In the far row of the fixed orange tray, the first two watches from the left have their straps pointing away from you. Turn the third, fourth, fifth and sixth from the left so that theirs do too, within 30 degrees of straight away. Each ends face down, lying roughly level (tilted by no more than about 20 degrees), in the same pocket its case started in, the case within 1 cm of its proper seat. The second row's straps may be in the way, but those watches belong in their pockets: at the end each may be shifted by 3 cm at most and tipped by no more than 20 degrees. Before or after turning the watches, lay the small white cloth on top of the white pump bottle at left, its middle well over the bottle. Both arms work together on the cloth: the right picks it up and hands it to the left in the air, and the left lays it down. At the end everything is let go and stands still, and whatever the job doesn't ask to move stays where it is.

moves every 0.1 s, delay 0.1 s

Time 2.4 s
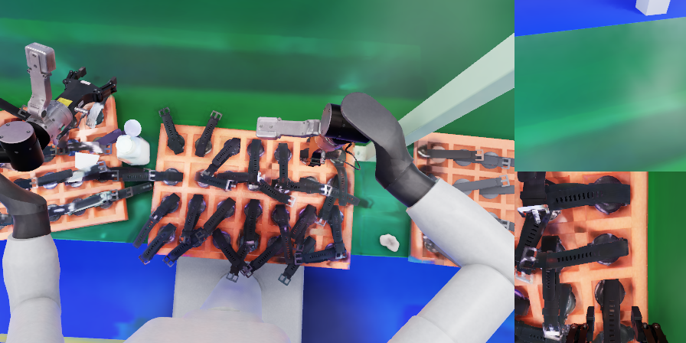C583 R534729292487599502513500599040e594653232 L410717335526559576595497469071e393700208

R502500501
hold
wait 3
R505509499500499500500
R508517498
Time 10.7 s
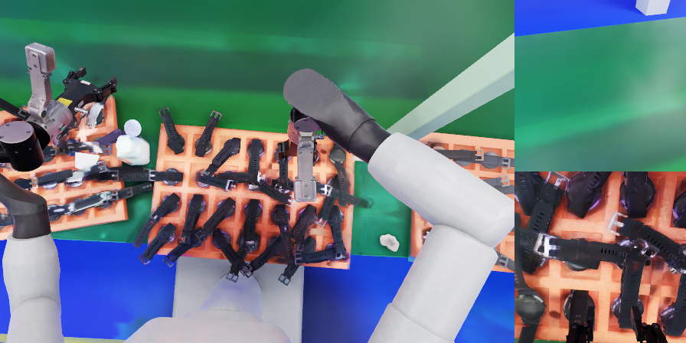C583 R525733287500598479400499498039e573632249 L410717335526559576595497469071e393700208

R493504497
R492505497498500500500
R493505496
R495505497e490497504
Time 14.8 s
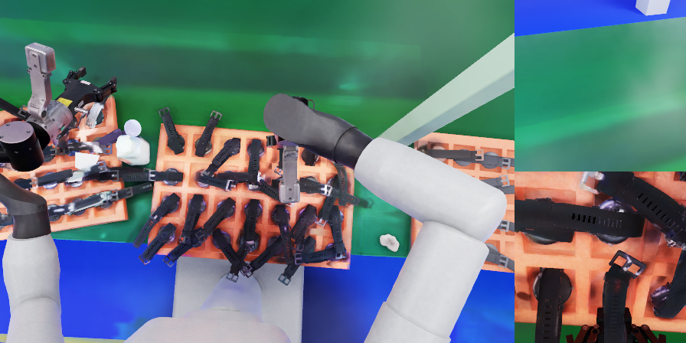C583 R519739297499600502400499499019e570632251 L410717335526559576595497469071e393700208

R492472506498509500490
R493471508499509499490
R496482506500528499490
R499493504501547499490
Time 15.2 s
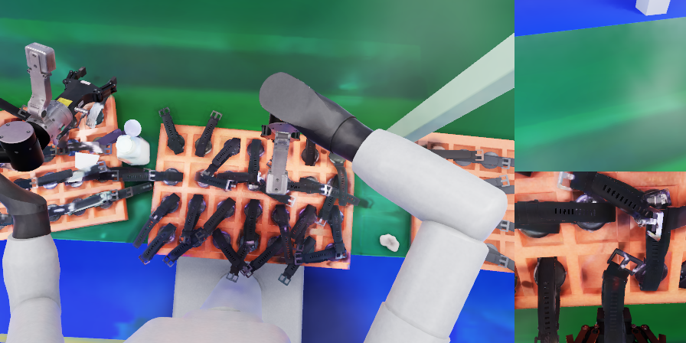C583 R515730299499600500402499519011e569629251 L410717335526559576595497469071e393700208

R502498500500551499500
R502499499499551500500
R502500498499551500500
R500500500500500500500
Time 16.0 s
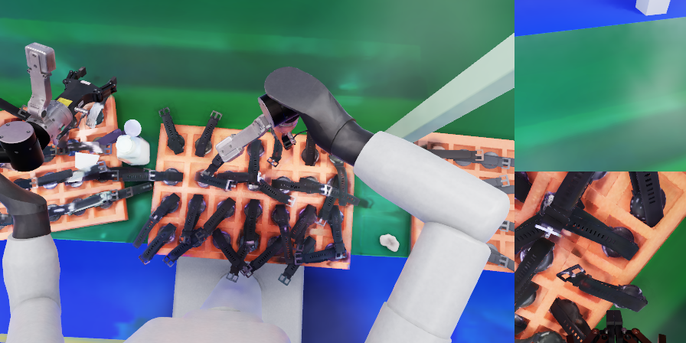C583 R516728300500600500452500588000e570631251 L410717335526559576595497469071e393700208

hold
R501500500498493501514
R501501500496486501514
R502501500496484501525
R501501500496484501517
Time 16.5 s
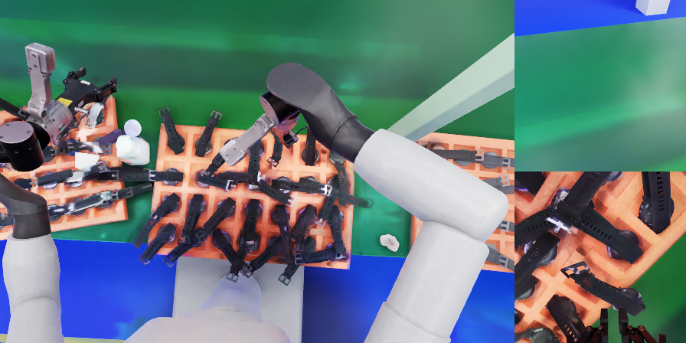C583 R515728300498600498442501582011e570631251 L410717335526559576595497469071e393700208

R502502500496484501524e489493504
R502502500496484501516e487492504
R504499503497484500523
R503499503496484501516
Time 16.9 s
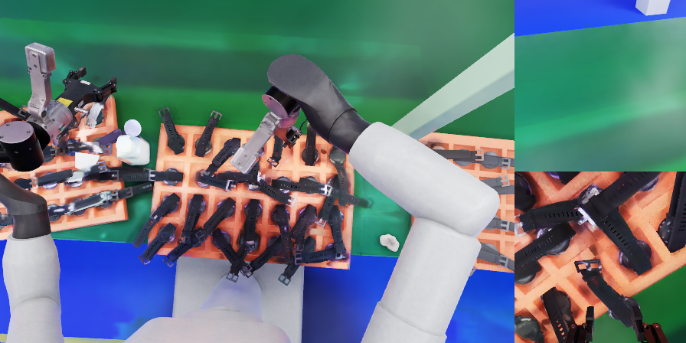C583 R515729299497599490422504562044e565630253 L410717335526559576595497469071e393700208

R502501501496484501523
R502501501496484501516e486497504
R501501501496483501509e483496505
R503500503497484500500
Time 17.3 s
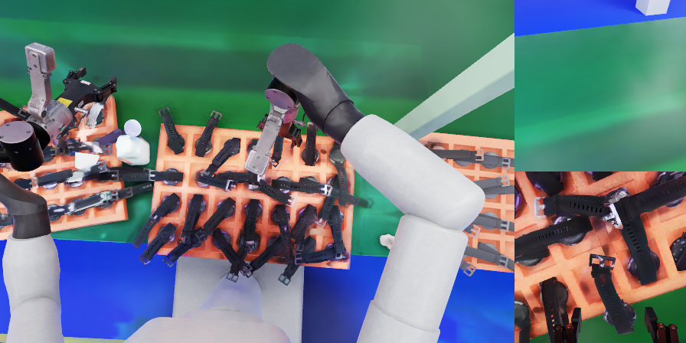C583 R516730299498599483409505541069e561630254 L410717335526559576595497469071e393700208

R502500502497484501500
R502501501496484501500
R501501501496484501500
R501501501496484501500e483503504
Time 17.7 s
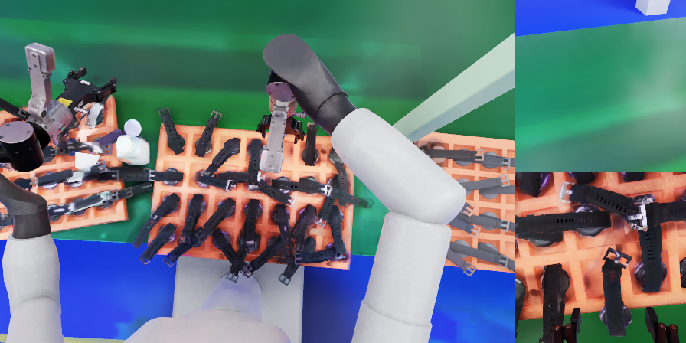C583 R516730300501597478402505517070e556632256 L410717335526559576595497469071e393700208

R501501501498491501500e489499502
R502500502
R502498502
R502499501
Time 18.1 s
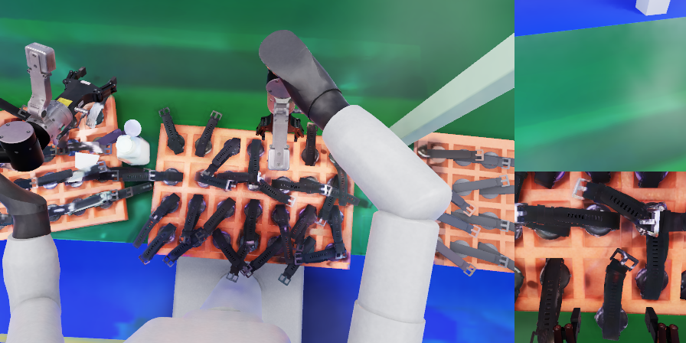C583 R516730299502597475400503506070e552633256 L410717335526559576595497469071e393700208

R502499501
R501499501
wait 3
R500508499500500501470
R500514498500501502470
R500516496499502503480
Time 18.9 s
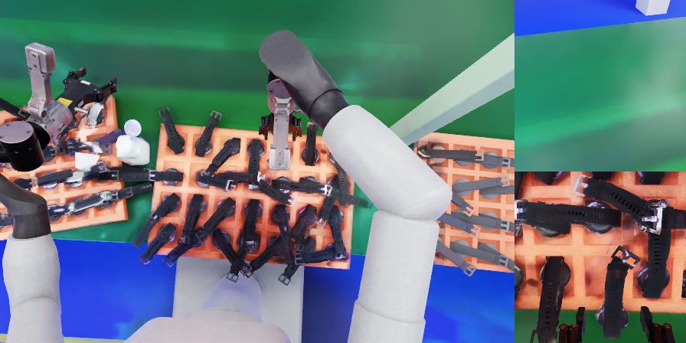C583 R516731300501597476400503506051e553633256 L410717335526559576595497469071e393700208

R499513497
R499510498
R499508498
R499508499
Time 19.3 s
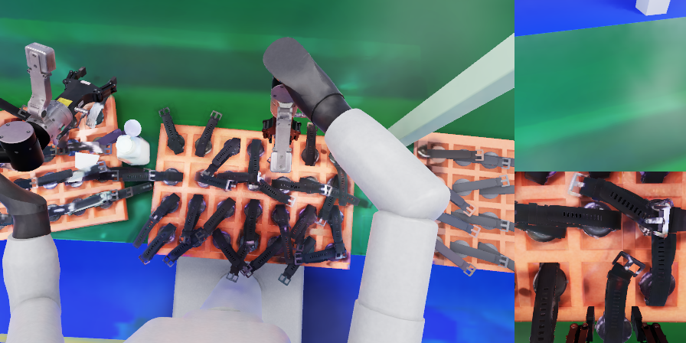C583 R517736299499597475400501507040e553636256 L410717335526559576595497469071e393700208

R499509499
R498507499
R498506499
R499506499
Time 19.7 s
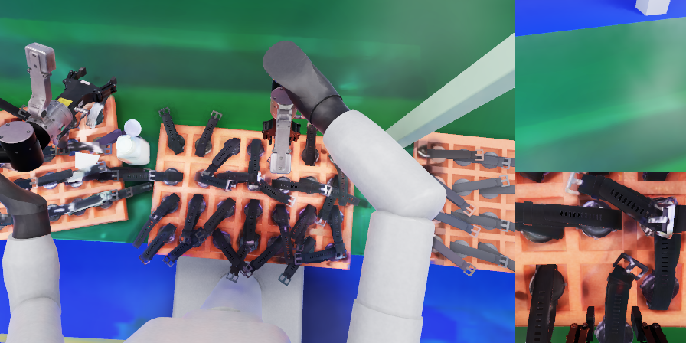C583 R517738299499597475400501507040e553638256 L410717335526559576595497469071e393700208

R499504499500500501460
R499502499500500501460
R499501499500500501474
R499501499500500500482
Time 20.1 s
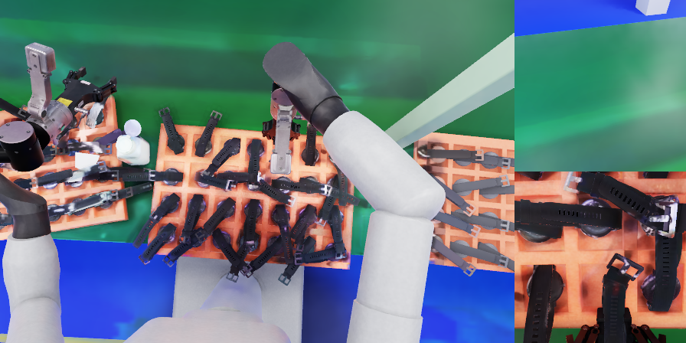C583 R516739299499597475400500507019e553638256 L410717335526559576595497469071e393700208

R499501499500500500482
R499501499500500500482
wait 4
R499485500502501500490
R499469501503502500490
R500467506509505499490
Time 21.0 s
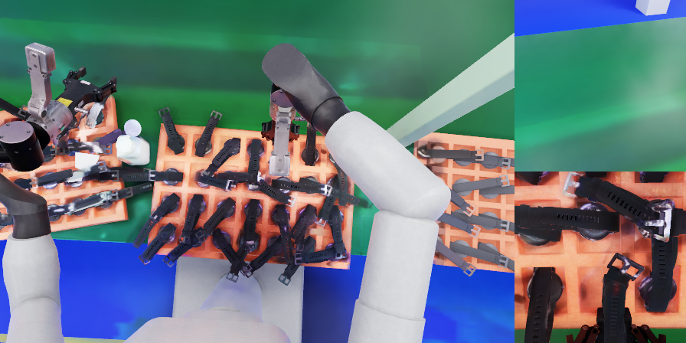C583 R516736298498597477400500508019e555635256 L410717335526559576595497469071e393700208

R500474509514508498490
R499479506514507498490
R499481506515507498490
R499488503509525499490
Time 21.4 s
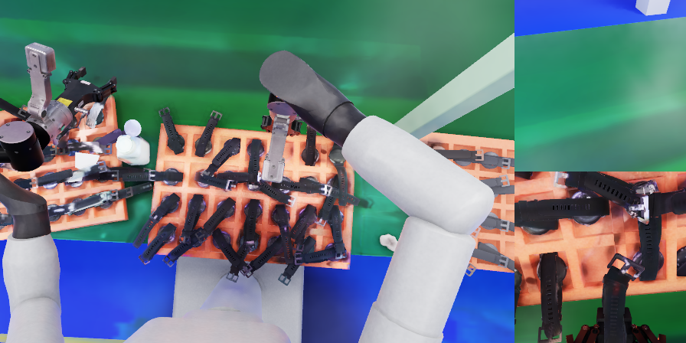C583 R516727302500600495402501520019e562625253 L410717335526559576595497469071e393700208

R500495500502544500490
R502498500500549499490
R501499500500549500490
R500500499500549500490e507510500
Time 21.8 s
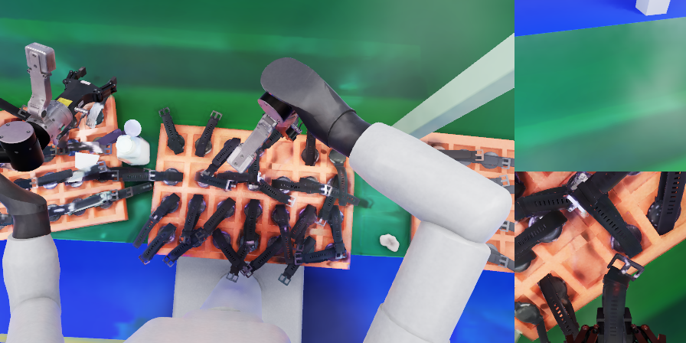C583 R516725302500600501433500574019e565622251 L410717335526559576595497469071e393700208

R500501499500549500490
R498501498499549501490
R499500499500549501490
R499500501500549501490
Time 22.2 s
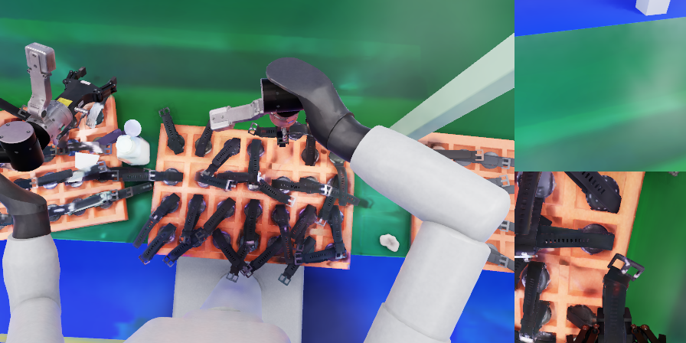C583 R516725302501600500492500600018e567626251 L410717335526559576595497469071e393700208

R499501499500549501490
R498502499500550501490
R504500500500556498490
R509498500502553499490e492469498
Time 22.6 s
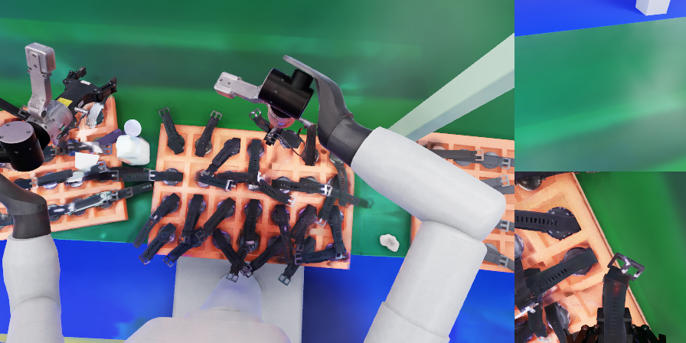C583 R513725302497600501553501585018e569631251 L410717335526559576595497469071e393700208

R514499496503551499490e498467495
R519499495505549499490e506470492
R523500494506547499490e522492488
R525501493507542499490e542541482
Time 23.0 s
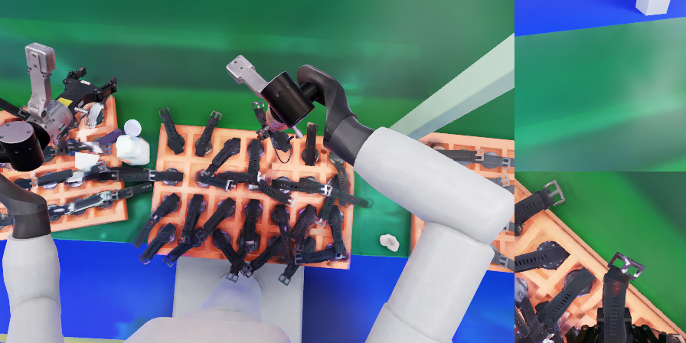C583 R511725303492599507577502564018e568626251 L410717335526559576595497469071e393700208

R520503490506534500490e544562480
R511508487506529504490e534554481
R507511489506524505490e522533484
R502514493503512503490
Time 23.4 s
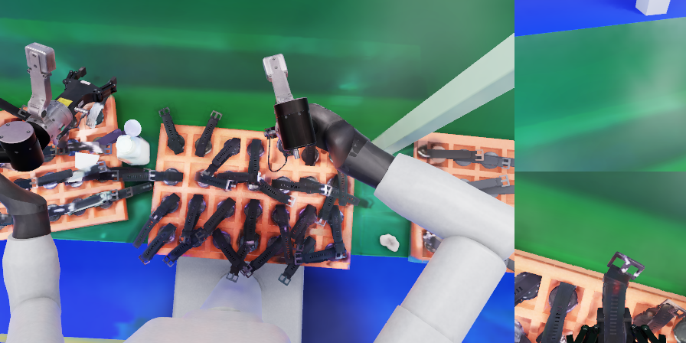C583 R518726302498598522598498519018e582641245 L410717335526559576595497469071e393700208

R499514497501504501490
R500513499
R500511499500502501490
R500509500e501513498
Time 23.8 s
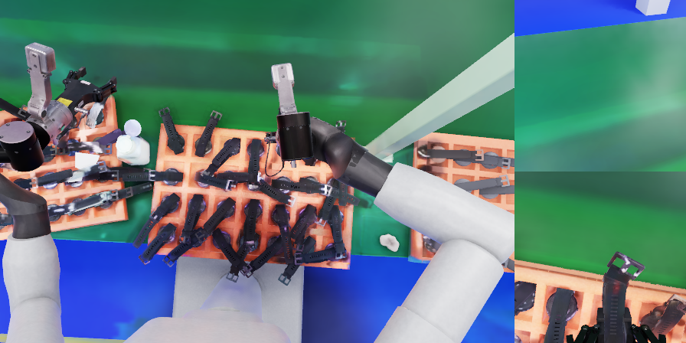C583 R518731301498597524599499511018e583645243 L410717335526559576595497469071e393700208

R500509500e500513497
R500509499500502500490
R501508500
R500506500
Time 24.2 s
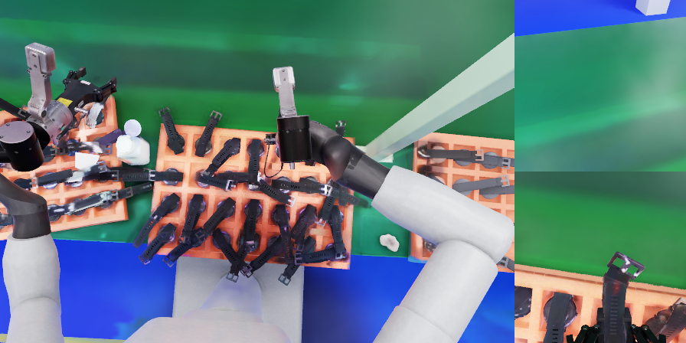C583 R518734301498597524600500509018e583649243 L410717335526559576595497469071e393700208

R500503500
Re501505498
Re501505498
hold
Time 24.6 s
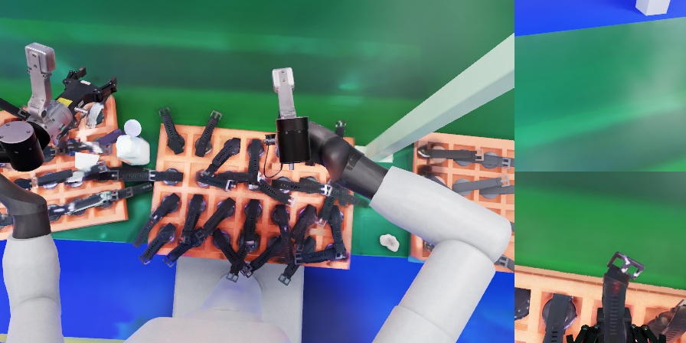C583 R518736301498597525600499509019e583650242 L410717335526559576595497469071e393700208

R502501501
hold
hold
hold
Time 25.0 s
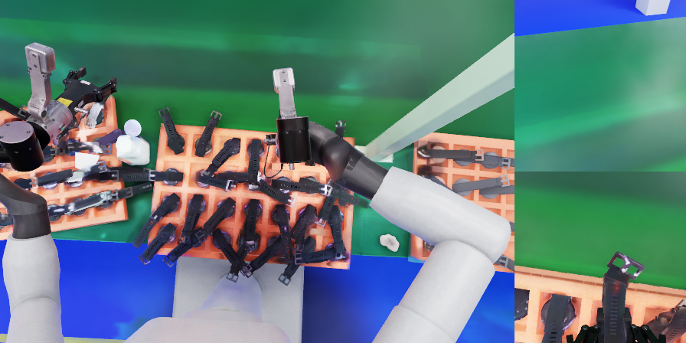C583 R518736301499597525600499509019e583651242 L410717335526559576595497469071e393700208

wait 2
R499505500
R499509501
R498510500500501501490
R499509499
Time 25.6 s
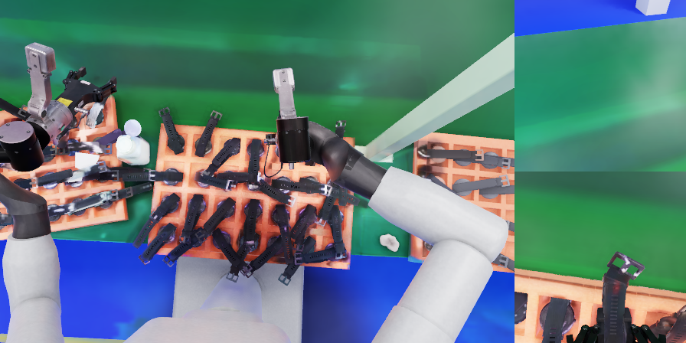C583 R518738302498597525600500508019e583652242 L410717335526559576595497469071e393700208

R499509499
R499508499e498511498
R499506499e499511498
R498506498
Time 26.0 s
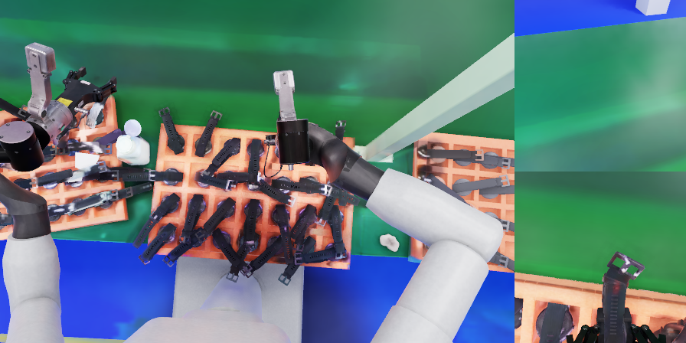C583 R518741302498597525600500508019e582655242 L410717335526559576595497469071e393700208

R499505499
R499503499
hold
hold
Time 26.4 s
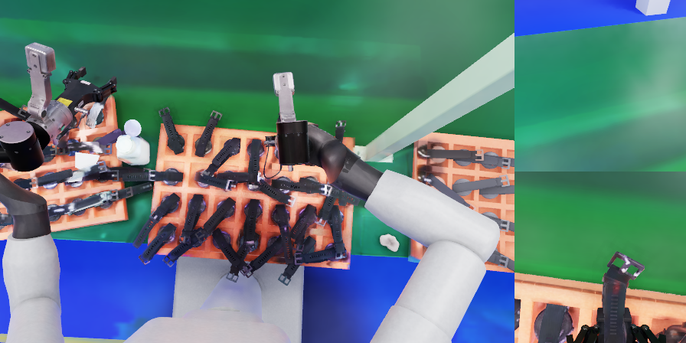C583 R518742301498597525600500508019e582656242 L410717335526559576595497469071e393700208

hold
R499501500500500500522
R499500500500500500522
R499500500500500500518
hold
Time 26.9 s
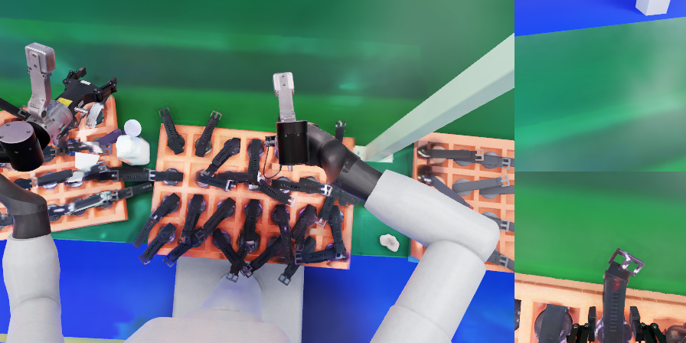C583 R518742301498597525600500507038e582656242 L410717335526559576595497469071e393700208

hold
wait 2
R500487500
R500474500
R490470497
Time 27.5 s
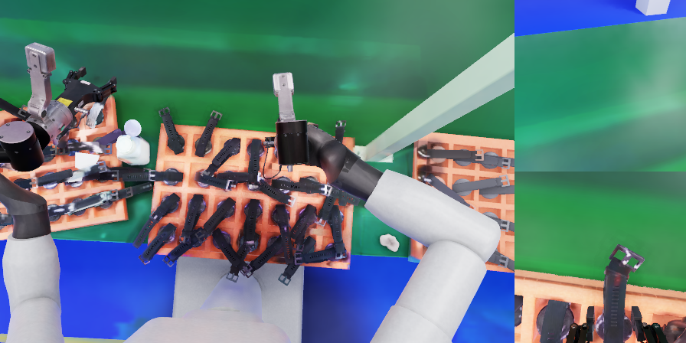C583 R518740300498597524600500507040e582655242 L410717335526559576595497469071e393700208

R481475491502502500500
R474487485502502500500
R475496486502501500500
R479500486501501500500
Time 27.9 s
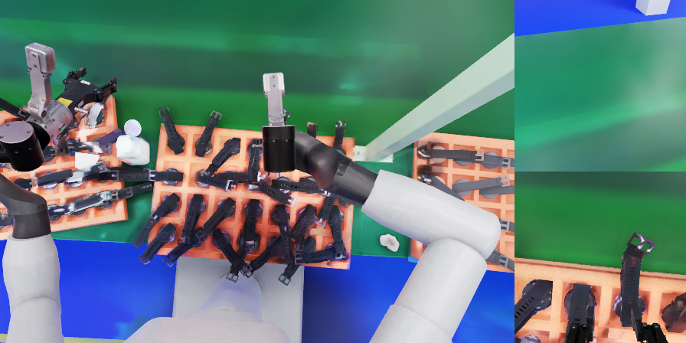C583 R511732297499596526600500504040e581653243 L410717335526559576595497469071e393700208

R487501490
R490503493500501500500
R491505494
R491506493
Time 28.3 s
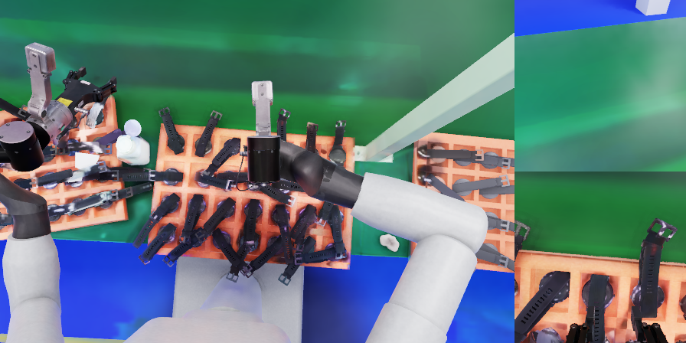C583 R506732294500596527600500502040e578655245 L410717335526559576595497469071e393700208

R493505494
R494504495500500500500
R494503496
R495503496500501500500
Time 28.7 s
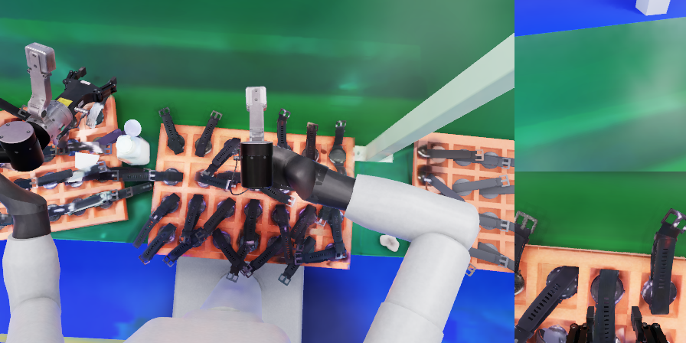C583 R502735291500596527600500502040e576656246 L410717335526559576595497469071e393700208

R495503496
R496503497
R498501498
Re500495502
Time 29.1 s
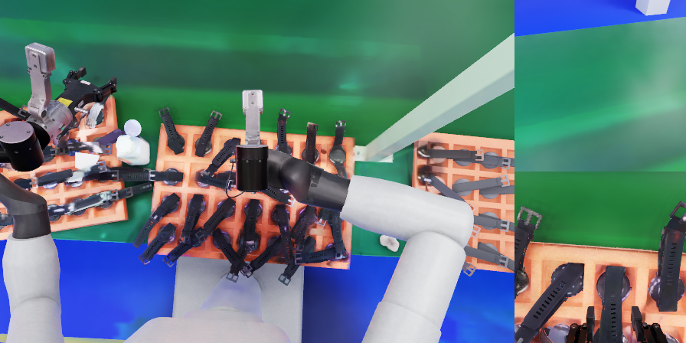C583 R501736290500596527600500501040e574657246 L410717335526559576595497469071e393700208

Re500495501
hold
hold
hold
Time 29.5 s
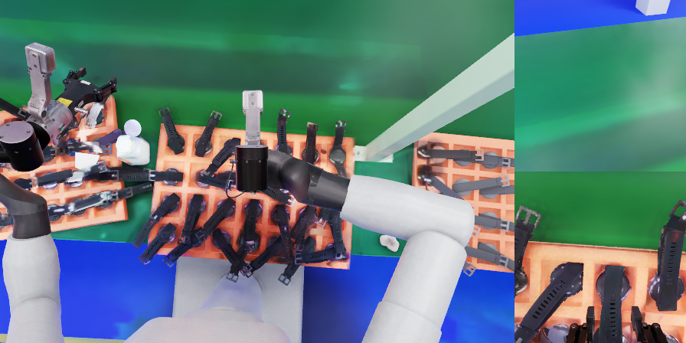C583 R501736290500596527600500500040e574656247 L410717335526559576595497469071e393700208

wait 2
R500506500
R500511501501499500500
R500513500
R500510499499499500500
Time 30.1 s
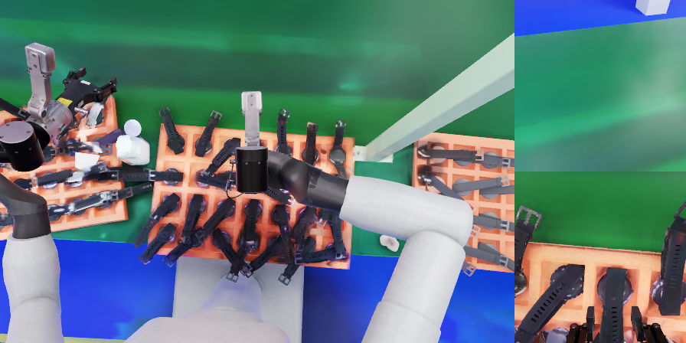C583 R500738290500596528600500502040e574657246 L410717335526559576595497469071e393700208

R500508500
R501508500
R501508499
R500506499
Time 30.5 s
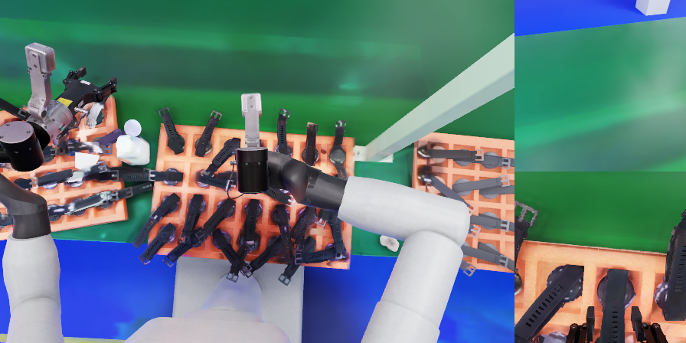C583 R500741290499596528600500503040e574658246 L410717335526559576595497469071e393700208

R500506500
R500506500
R501504500500501500460
R501502500500500500460
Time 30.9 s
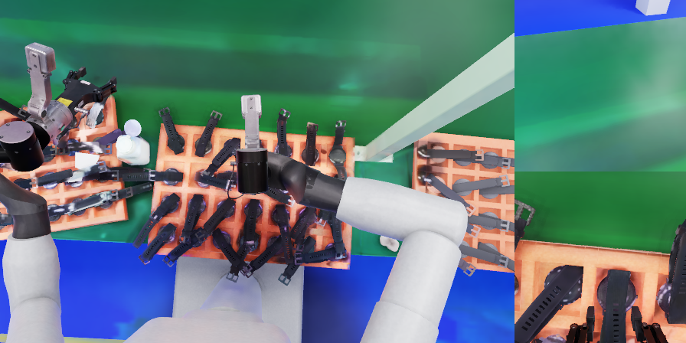C583 R500743290499596528600500503040e573659246 L410717335526559576595497469071e393700208

R500501500500500500474
R500501500500500500479
R500501500500500500479
R501501500500500500479
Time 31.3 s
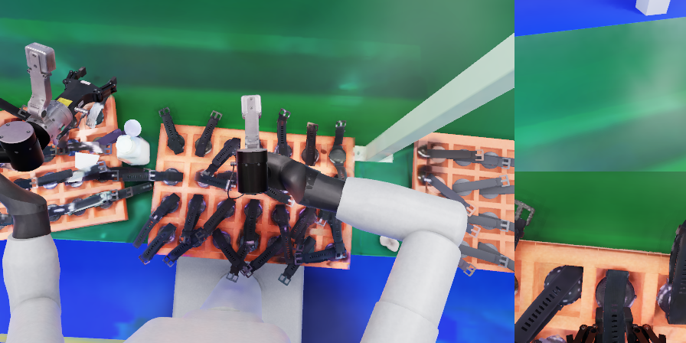C583 R500743290500596528600500503021e573659246 L410717335526559576595497469071e393700208

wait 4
R500496499506500500490
R500492499512500500490
R500491497512500501490
R501493497511500501490
R501496509507500500490
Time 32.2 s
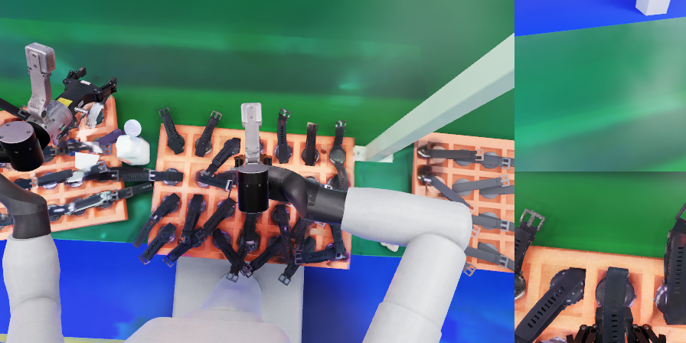C583 R500740291499590543600500503021e575659245 L410717335526559576595497469071e393700208

R500498520503500499490e494491507
R499497531e490489509
R499495535
R500493522497495499490
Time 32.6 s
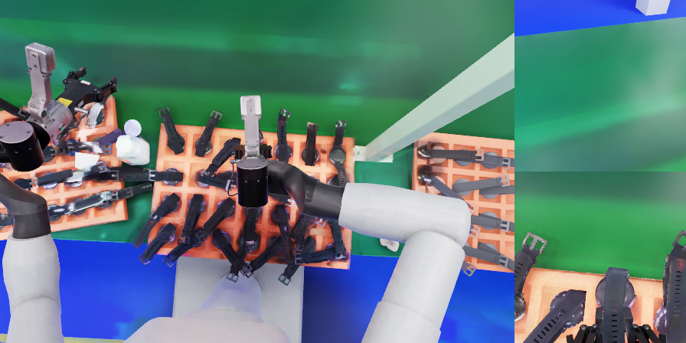C583 R500739299499588547600500503021e574657247 L410717335526559576595497469071e393700208

R500490510492489497490
R501488506491487496490
R500486507491487497490
R500487505491487497490
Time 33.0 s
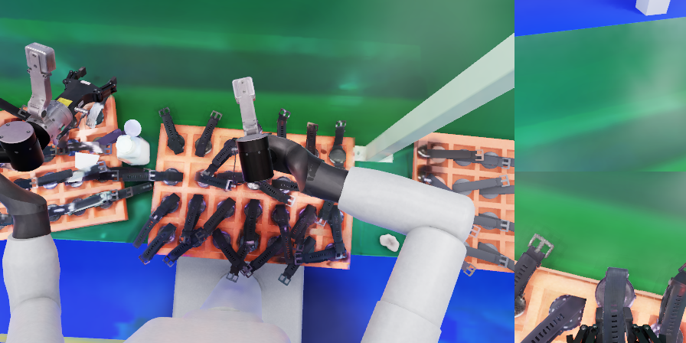C583 R500737302496594535598497520021e572652249 L410717335526559576595497469071e393700208

R500487506491488497490
R499488505491487496490e490496505
R499488506491487496490e487497506
R498489504490488497490
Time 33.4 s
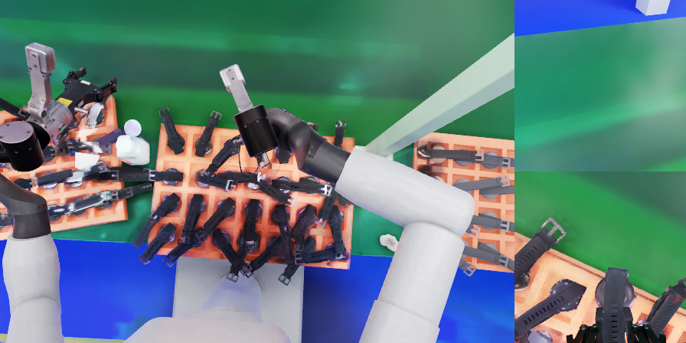C583 R500733302496598519592496540021e569648251 L410717335526559576595497469071e393700208

R499489505490487497490
R499488506491487497490
R499488505491488497490
R498492504495470498490e468442509
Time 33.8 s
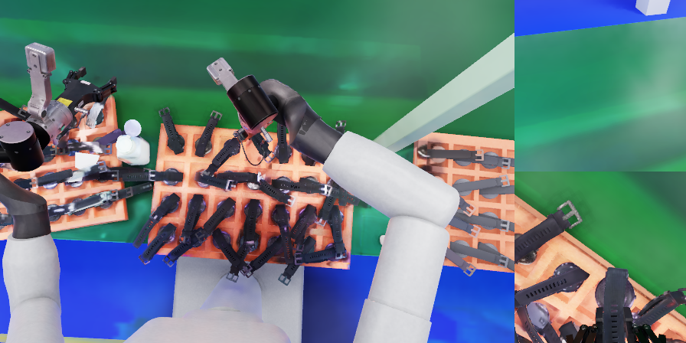C583 R499730302498600502582501558021e562645254 L410717335526559576595497469071e393700208

R506493508501451497490e472443504
R507495501500436497490e471444500
R509496495499421495490e472448498
R515496489497408492490e476456497
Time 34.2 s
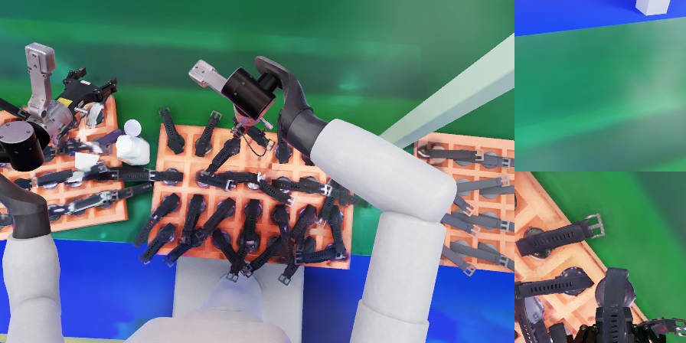C583 R496729306495600505565500576021e555633256 L410717335526559576595497469071e393700208

R523496482496400488490e482466497
R530498477496396484490e490477497
R534499477497398482490e496487498
R533500482499406484490e500496499
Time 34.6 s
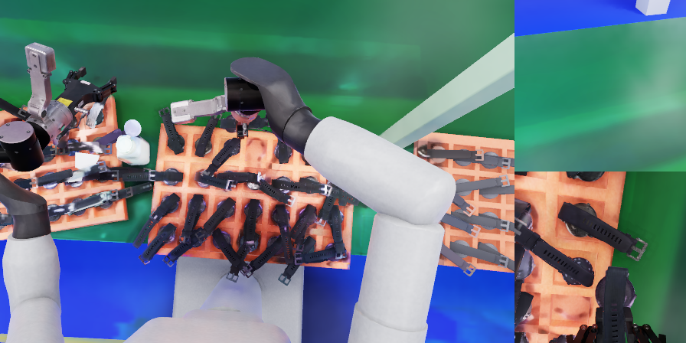C583 R493728307489599505478492597021e550624255 L410717335526559576595497469071e393700208

R525500489500416488490
R516499495500426493490
R509498499500432496490e505510501
R505504497494462500490e505524504
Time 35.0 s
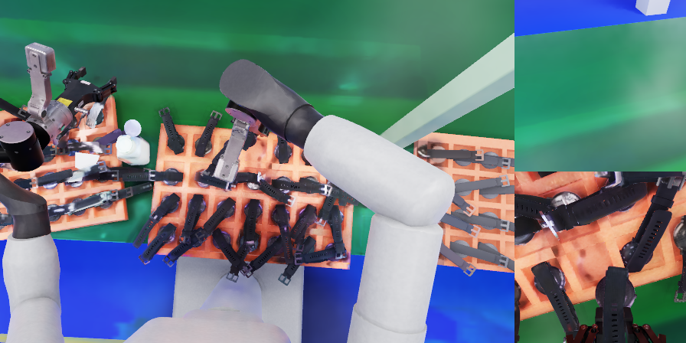C583 R499729303499600500408499539021e549622255 L410717335526559576595497469071e393700208

R500511493487494503490
R502513496488501502490
R500507499494500501490
R500506498496500501490
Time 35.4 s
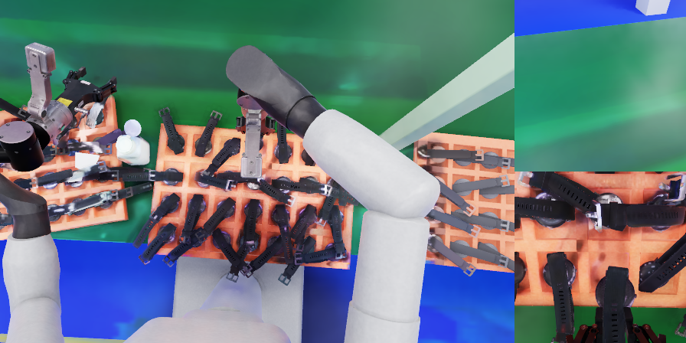C583 R502732302500599487400500506021e548632257 L410717335526559576595497469071e393700208

R500505497494500501490
R501507498493500501490
R501507498494500501490
R501507497494501500490
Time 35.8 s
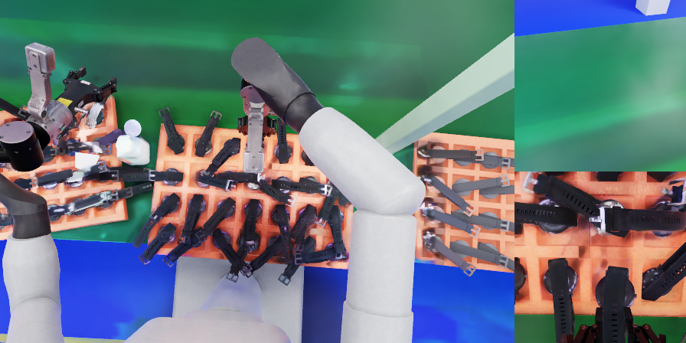C583 R502734301499598478400500506021e545636257 L410717335526559576595497469071e393700208

R501506498495501500490
R499504500
hold
hold
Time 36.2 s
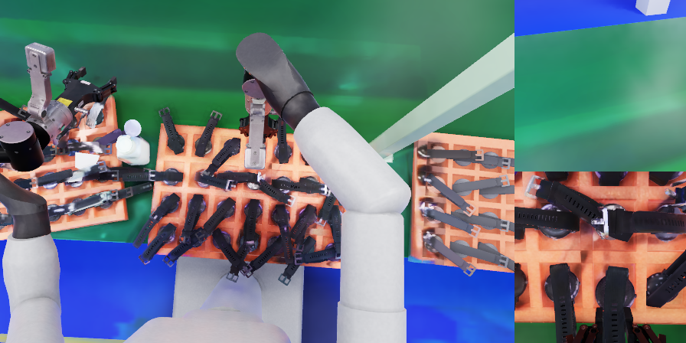C583 R503736300499596473400500507021e542641257 L410717335526559576595497469071e393700208

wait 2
R499505500
R500510500
R500511500
R500509500
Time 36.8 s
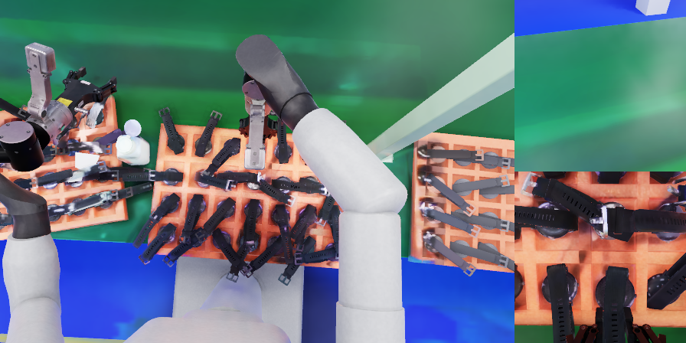C583 R503738300498596473400500506021e541642257 L410717335526559576595497469071e393700208

R500508500
R500507500
R499505500
R499505500
